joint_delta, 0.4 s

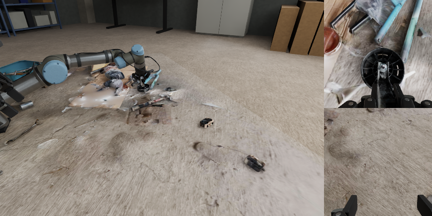R joints -72 -54 -112 -77 82 14, 378 -366 424, 48 0 -88, 3 -100 2, 88. L joints -83 -159 -22 -73 115 -68, 947 411 119, 21 46 -86, 97 -22 12, 27. Camera 561 -932 688, 33 80 -50, 93 -38 0

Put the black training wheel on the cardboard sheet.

L496527485488501497473
